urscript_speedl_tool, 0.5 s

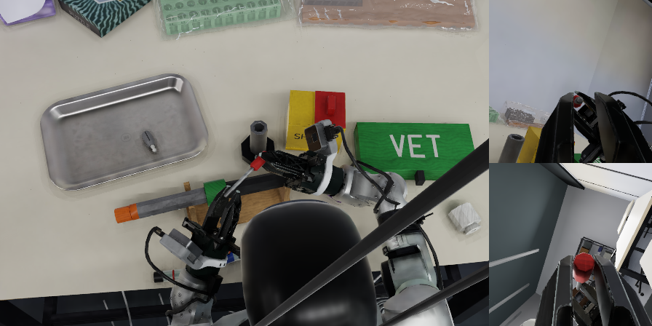R 30 719 408, -91 -39 13, -34 90 28, 14. L -20 718 344, 36 -59 72, 71 -33 -62, 16. Camera 908, 0 87 48, 100 0 0

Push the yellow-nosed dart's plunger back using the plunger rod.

speedl(in_tool([-0.001, -0.001, -0.001, 0.00, 0.00, 0.00]), a=5) # right
rq_move(255) # right
speedl(in_tool([0.001, 0.000, 0.001, 0.00, 0.00, -0.01]), a=5) # left
rq_move(200) # left
